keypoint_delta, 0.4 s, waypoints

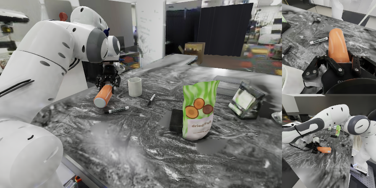R -207 328 711, -6 59 -80, -100 1 7, 66. Camera 383, -2 44 90, 100 5 0

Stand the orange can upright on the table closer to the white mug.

R498476491462495500540494494
